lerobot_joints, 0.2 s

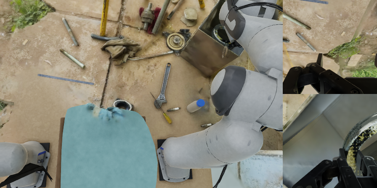R joints -2 9 -24 -114 -7 121 57, 514 -631 232, -8 -13 -99, 98 16 -10, 23. L joints 1 -63 7 -161 4 126 5, 348 411 388, 48 0 -88, 2 100 1, 88. Camera 27 -78 1029, 27 -11 -96, -3 -99 11
{"right_j1.pos": -1.7, "right_j2.pos": 9.4, "right_j3.pos": -24.0, "right_j4.pos": -113.9, "right_j5.pos": -6.5, "right_j6.pos": 121.0, "right_j7.pos": 57.1, "right_grip.pos": 26, "left_j1.pos": 1.4, "left_j2.pos": -63.4, "left_j3.pos": 7.3, "left_j4.pos": -161.0, "left_j5.pos": 3.7, "left_j6.pos": 126.4, "left_j7.pos": 5.2, "left_grip.pos": 100}

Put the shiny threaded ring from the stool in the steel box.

{"right_j1.pos": -0.7, "right_j2.pos": 9.5, "right_j3.pos": -22.7, "right_j4.pos": -115.6, "right_j5.pos": -4.4, "right_j6.pos": 122.5, "right_j7.pos": 56.8, "right_grip.pos": 0, "left_j1.pos": 1.4, "left_j2.pos": -63.4, "left_j3.pos": 7.3, "left_j4.pos": -161.0, "left_j5.pos": 3.7, "left_j6.pos": 126.4, "left_j7.pos": 5.2, "left_grip.pos": 100}
